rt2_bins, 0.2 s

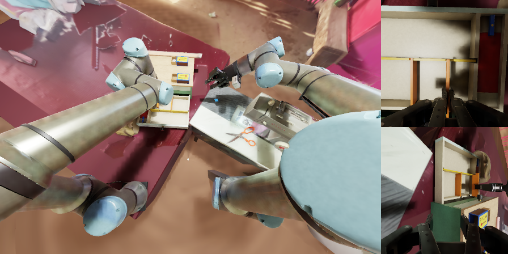R 590 -130 172, 5 71 -70, 5 70 71, 50. L 560 177 93, 0 0 -100, 6 100 0, 5. Camera 180 -2 680, 30 -3 -95, -3 -100 2

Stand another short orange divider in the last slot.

0 128 128 128 128 128 128 110 128 128 126 128 128 128 254
